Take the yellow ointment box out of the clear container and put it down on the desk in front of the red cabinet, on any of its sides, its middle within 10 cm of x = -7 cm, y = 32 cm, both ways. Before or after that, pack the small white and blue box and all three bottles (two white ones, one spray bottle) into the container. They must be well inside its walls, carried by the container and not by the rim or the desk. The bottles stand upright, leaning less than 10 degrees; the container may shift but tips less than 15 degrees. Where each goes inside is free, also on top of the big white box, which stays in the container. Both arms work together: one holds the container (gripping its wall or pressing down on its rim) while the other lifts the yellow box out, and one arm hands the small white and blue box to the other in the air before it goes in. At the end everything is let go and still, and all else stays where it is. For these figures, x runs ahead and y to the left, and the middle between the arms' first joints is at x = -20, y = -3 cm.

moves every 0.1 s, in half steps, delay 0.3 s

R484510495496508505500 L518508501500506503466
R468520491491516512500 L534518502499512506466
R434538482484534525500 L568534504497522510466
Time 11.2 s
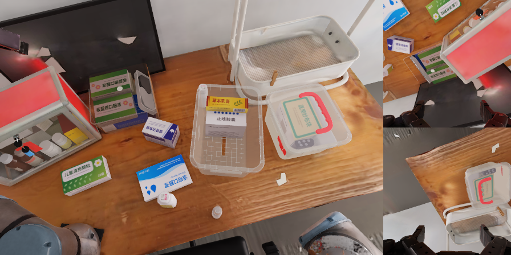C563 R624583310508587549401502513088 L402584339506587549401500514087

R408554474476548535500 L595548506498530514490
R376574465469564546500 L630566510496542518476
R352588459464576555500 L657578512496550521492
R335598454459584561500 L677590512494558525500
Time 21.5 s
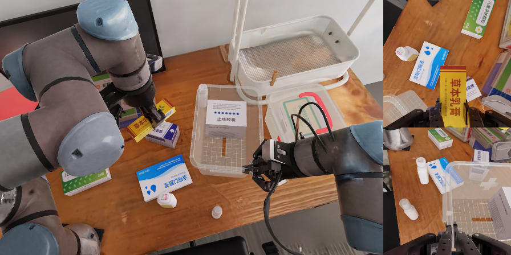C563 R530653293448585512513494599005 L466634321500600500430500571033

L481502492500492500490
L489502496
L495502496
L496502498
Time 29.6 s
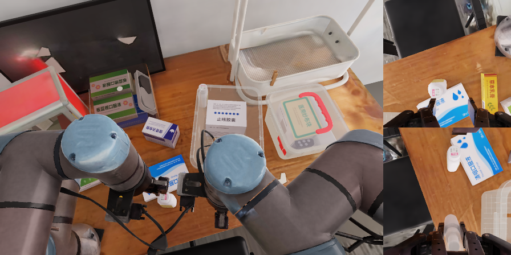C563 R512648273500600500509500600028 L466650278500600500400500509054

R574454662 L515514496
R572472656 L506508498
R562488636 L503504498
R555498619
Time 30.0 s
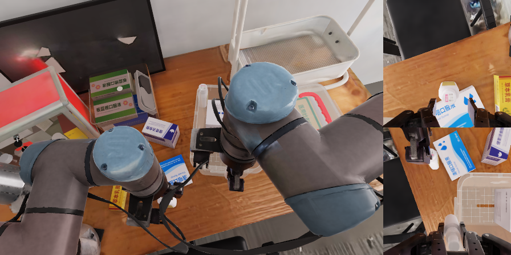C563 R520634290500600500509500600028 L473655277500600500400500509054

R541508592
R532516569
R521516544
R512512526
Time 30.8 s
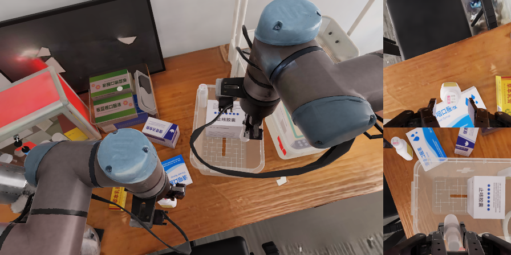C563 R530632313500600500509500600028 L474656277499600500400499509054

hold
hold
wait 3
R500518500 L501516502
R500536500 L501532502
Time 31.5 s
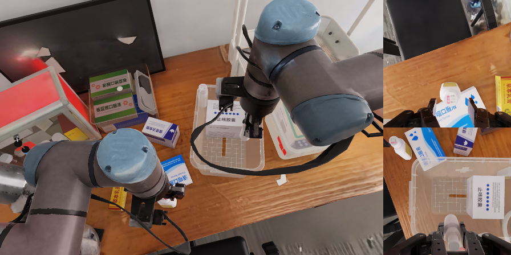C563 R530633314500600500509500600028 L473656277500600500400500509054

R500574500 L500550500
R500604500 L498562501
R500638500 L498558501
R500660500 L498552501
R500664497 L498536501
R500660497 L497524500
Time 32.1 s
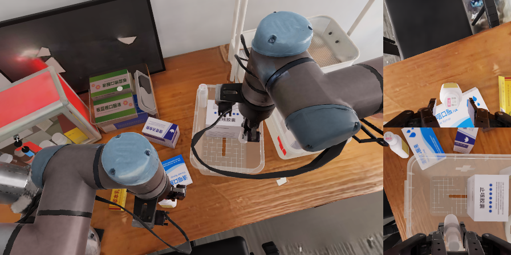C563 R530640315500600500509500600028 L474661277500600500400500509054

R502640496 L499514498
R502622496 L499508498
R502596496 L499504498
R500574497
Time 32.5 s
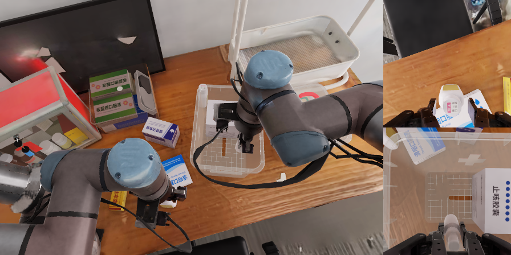C563 R530659315500600500509500600028 L474666277500600500400500509054

R500548497
R500530497
R500516497
R500508497
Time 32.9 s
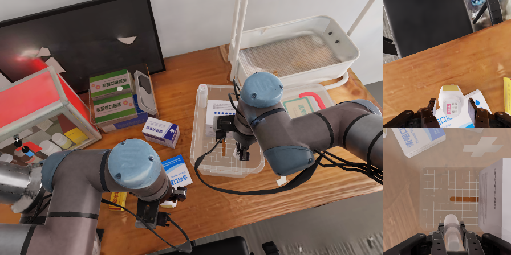C563 R530672315500600500509500600028 L473666277500600500400500509054

R500504497
hold
hold
hold
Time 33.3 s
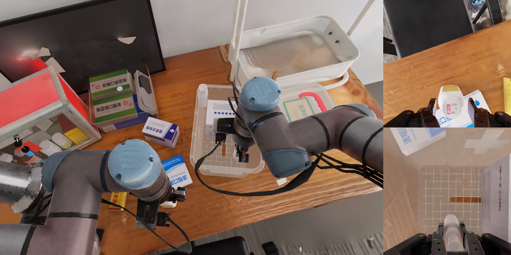C563 R530674315500600500509500600028 L473666277500600500400500509054

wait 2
R500500500500502500514 L501500502500500500460
R500498500500502500514 L501500502500500500460
R500498500500502500514 L501500502500500500460
R500498500500500500514
R500480500500500500514 L501498502499500498460
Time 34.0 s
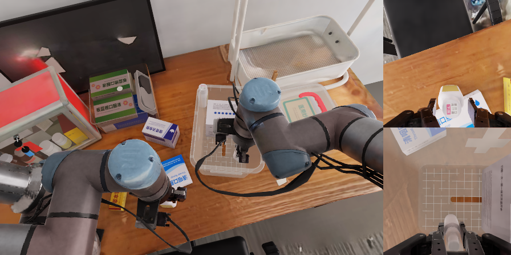C563 R530675314500600500509500600028 L473666277499600500400499509054

R498462501 L502498499499500498470
R500426503 L506478491499500498470
R501394504 L510460480500500500470
R518362501501500504500 L518424464
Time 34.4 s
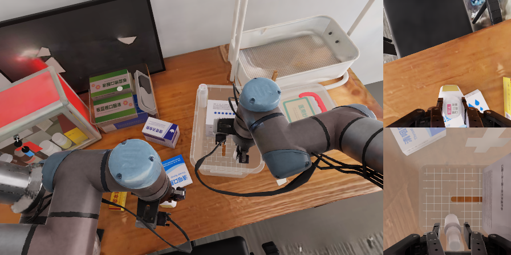C563 R530674314500600499510501600042 L473666277499600500400499509030

R534336499502500506500 L526394448
R571332494503500520500 L536358438
R600334490505500534500 L545330431
R626348485505500544500 L564316462
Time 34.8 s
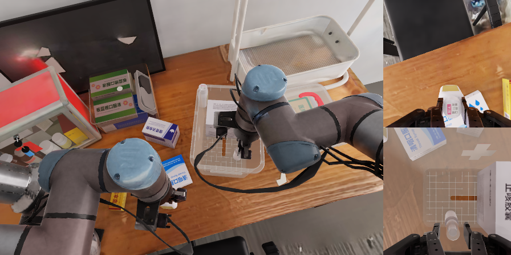C563 R531663314500600499510501600042 L475662275500600500400500509030

R641362481506500551500 L580310493
R640384480506500551500 L594338555
R634398482506500548500 L604370605
R618414484507500542500 L606410651
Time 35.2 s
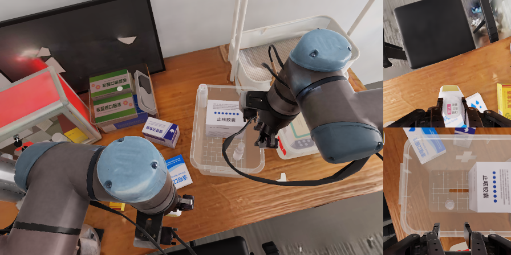C563 R542644313488599500510501600042 L480643268500600500400500509030

R602426486506500535500 L606440681
R581438491506500528500 L604460697
R564450495504500522500 L600474705
R543466498504500515500 L594482697
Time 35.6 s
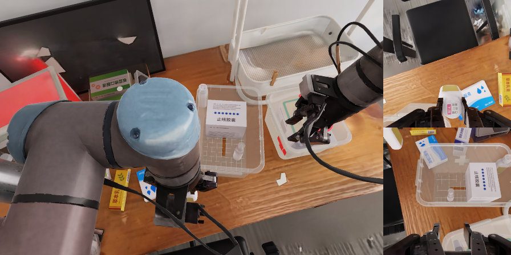C563 R558631311469595502509501600042 L493626278500600500400500509030

R527478500502500509500 L588488687
R514488499 L574496662
R508492501 L566504641
R506496501 L549512608
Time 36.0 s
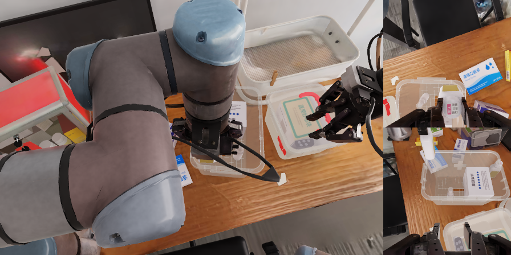C563 R566625310459591503509501600042 L505622301500600500400500509030

R503496500 L537520580
L524516552
L513512530
L506508515
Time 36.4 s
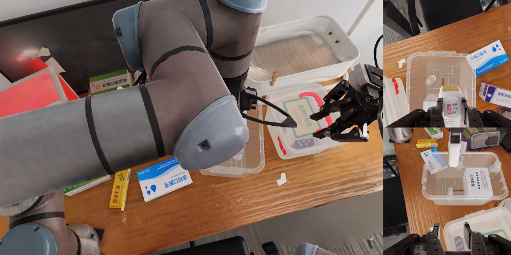C563 R567624310458591503509501600042 L513622319500600500400500509030

L503504508
L502502503
hold
hold
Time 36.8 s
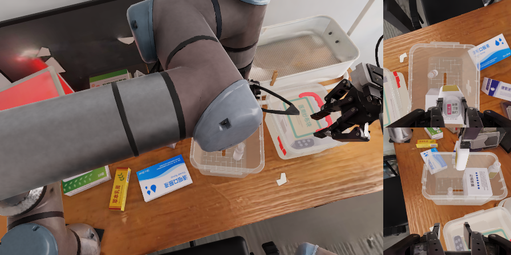C563 R568624310458591504509500600042 L516623323500600500400500509030

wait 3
L499520498
L499538498
L499574496
L499606496
L499638496
L498662497
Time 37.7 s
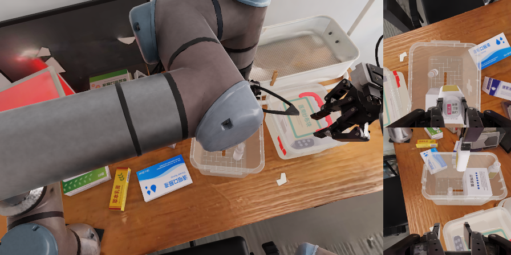C563 R567624310458591504509500600042 L516625324500600500400500509030

L498666497
L498662497
L496642498
L496624498
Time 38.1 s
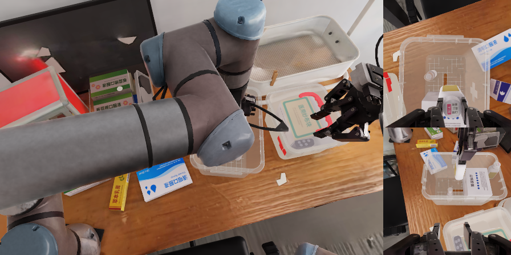C563 R567624310458591504509500600042 L516640324500600500400500509030

L496596498
L497574500
L499550498
L499530498
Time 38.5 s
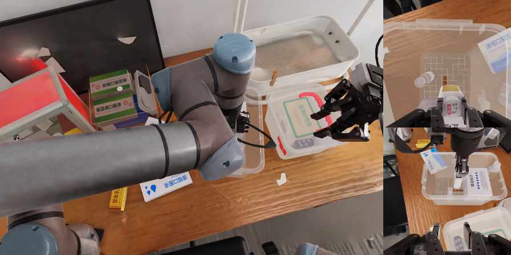C563 R567624310458591504509500600042 L516658324500600500400500509030

L499518498
L499510498
L499506498
L499504498
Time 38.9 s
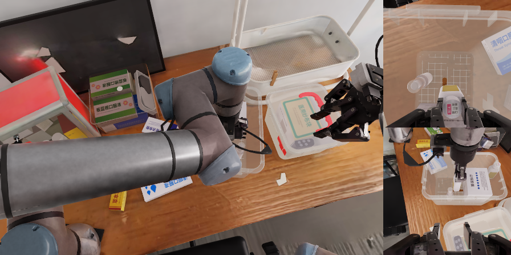C563 R567624310458591504509500600042 L516664324500600500400500509030

hold
hold
hold
hold
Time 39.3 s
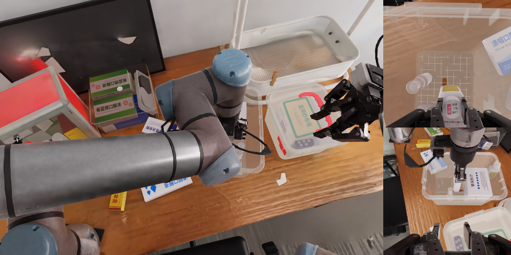C563 R567624310458591504509500600042 L516665323499600500400500509030

hold
L500498500500502500522
L500498500500502500522
L500498500500502500522
L500498500500500500522
L500476503500500500521
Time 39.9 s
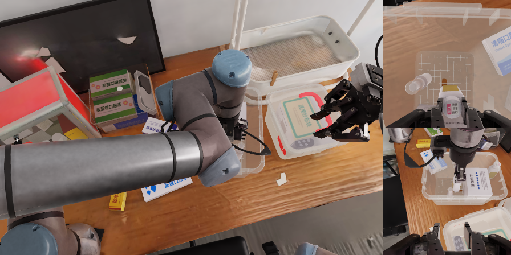C563 R567624310458591504509500600042 L516665323499600500400499509030

L499456506502500499505
L493420530
L487392552
L471386602502492499500
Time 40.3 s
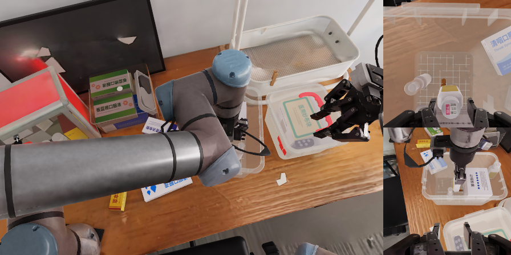C563 R567624310458591504509500600042 L516665323499600500400499509052

L459388641500484500500
L448414677499476498500
L440438700500472500500
L439474699500472500500
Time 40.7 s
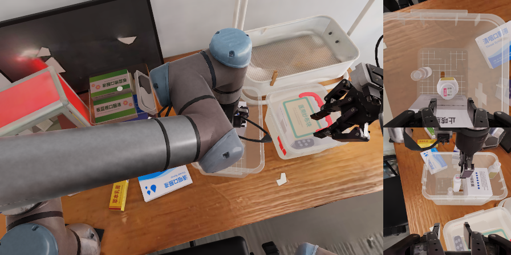C563 R567624310458591504509500600042 L514654329499600500400499509052

L442502692500474500500
L451534657500482500500
L461558627500488500500
L472566586500494500500
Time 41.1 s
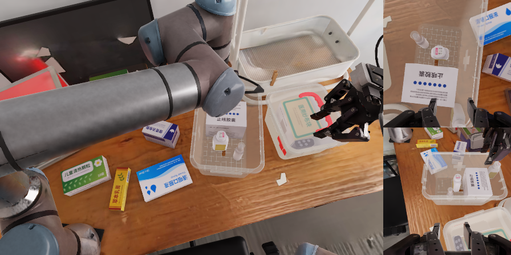C563 R567624310458591504509500600042 L508646351500600500400500498052

L482566556
L491548532
L495532516
L496520508
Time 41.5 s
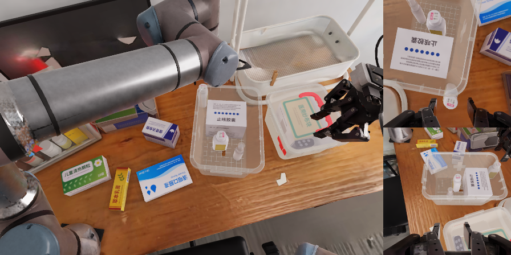C563 R567624310458591504509500600042 L503651367500600500400500493052

L498512504
L497508502
L498506501
L498504501
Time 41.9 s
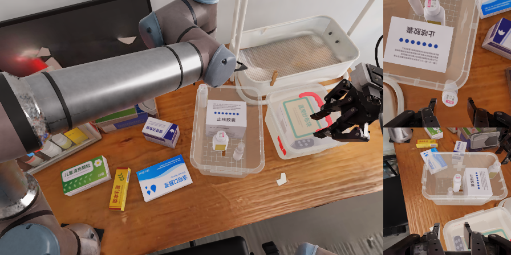C563 R567624310458591504509500600042 L502655370500600500400500492052

hold
hold
hold
hold
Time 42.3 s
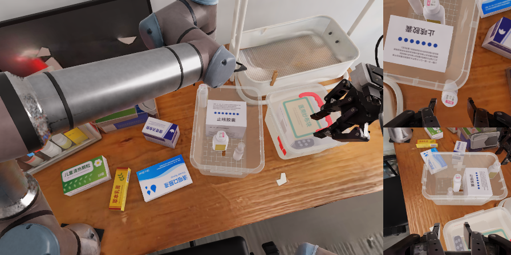C563 R567624310458591504509500600042 L502656370500600500400500492052

hold
L501514502
L501530502
L501546502
L501558502
L503556500
L503550500
L502536499
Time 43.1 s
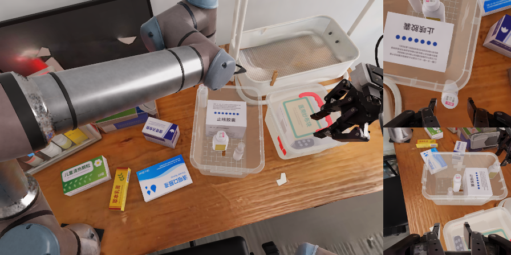C563 R567624310458591504509500600042 L502659370500600500400500492052

L500522500
L500512500
L500506500
hold
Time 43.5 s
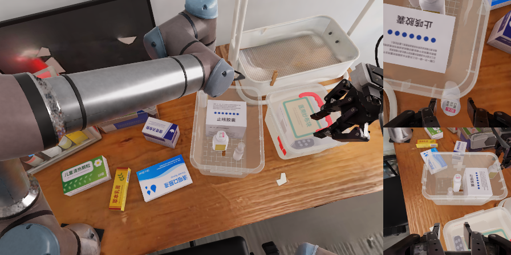C563 R567624310458591504509500600042 L502665371500600500400500492052

hold
hold
hold
hold
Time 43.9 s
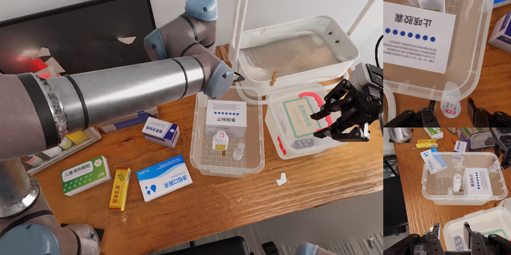C563 R567624310458591504509500600042 L502666371500600500400500492052

L500500500500500500460
L500500500500500500460
L500500500500500500460
L500498500
L500498500500500500460
L500498500500500500470
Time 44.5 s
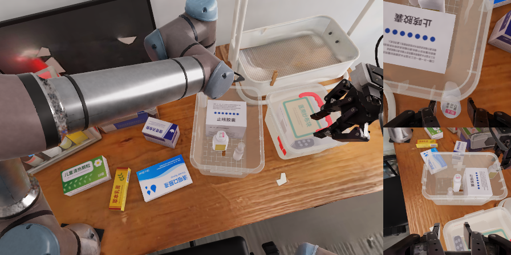C563 R567624310458591504509500600042 L502666371500600500400500492047

L501478502500500500470
L502458506500500500470
L502416513
L504378519
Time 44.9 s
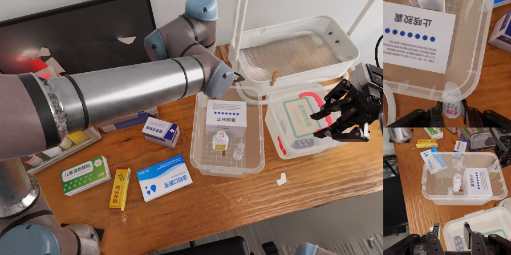C563 R567624310458591504509500600042 L502666371500600500400500492030

L506336521
L506306521
L510292493
L515286464
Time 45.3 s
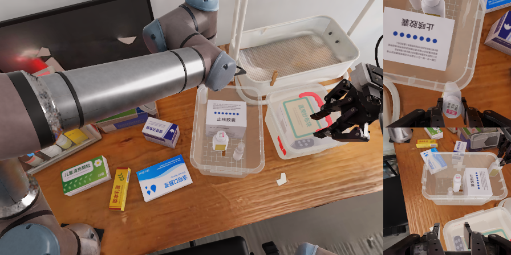C563 R567624310458591504509500600042 L502659372499600499400499492030

L521320409502506499490
L530354360502510499490
L532406320502514499490
L533446295502516499490
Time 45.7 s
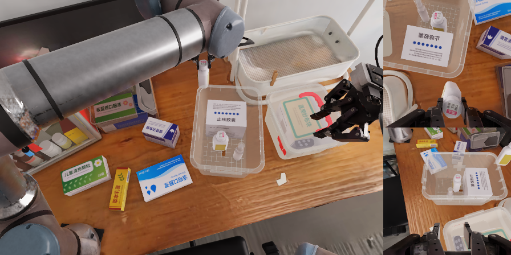C563 R567624310458591504509500600042 L504636372499600499400499492030

L532480283500516500490
L533498278500518500490
L530506290499516498490
L529508303499516498490
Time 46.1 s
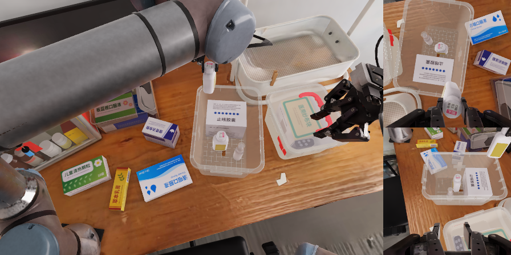C563 R567624310458591504509500600042 L508622352499600500400499497030

L524508329499514498490
L523508350502512499490
L517506382502510499490
L513504408502506499490
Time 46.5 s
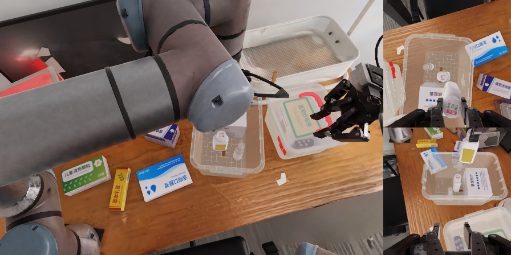C563 R567624310458591504509500600042 L511623327499600500400499504030

L509502438
L505500464
L503498480
L503498490
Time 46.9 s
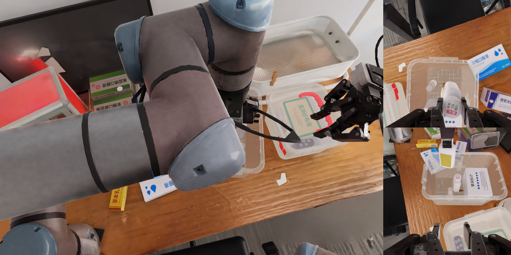C563 R567624310458591504509500600042 L514624311500600500400500509030

L501498494
hold
hold
hold
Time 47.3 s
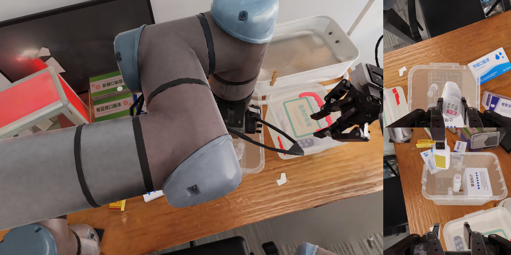C563 R567624310458591504509500600042 L514624308500600500400500509030

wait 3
L500518500
L500538500
L499574498
L500606497
L500640497
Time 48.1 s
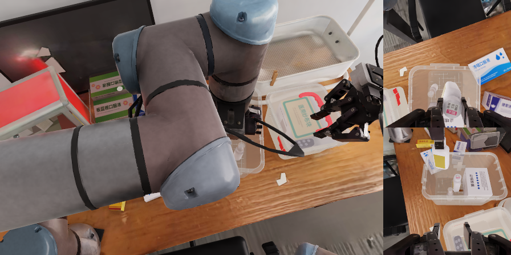C563 R567624310458591504509500600042 L514624308500600500400500509030

L500662497
L499666498
L499662498
L497642500
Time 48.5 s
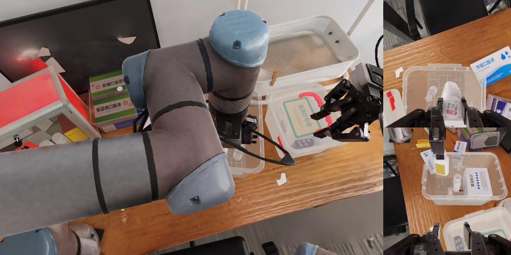C563 R567624310458591504509500600042 L514635307500600500400500509030

L497624500
L497598500
L499576498
L499550498
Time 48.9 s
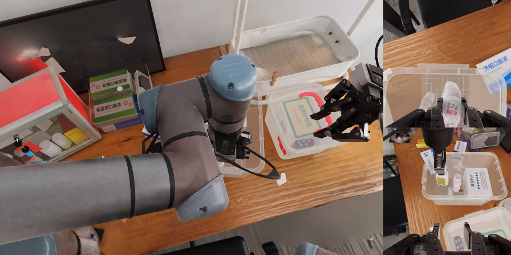C563 R567624310458591504509500600042 L514654307500600500400500509030

L499532498
L500518500
L500510500
L500506500
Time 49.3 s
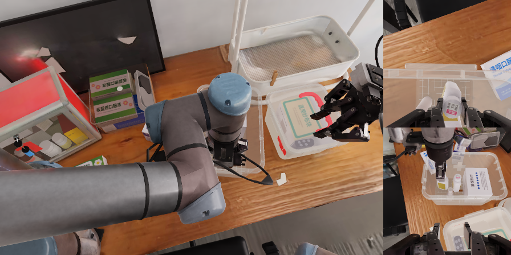C563 R567624310458591504509500600042 L514664307500600500400500509030

L500504500
hold
hold
hold
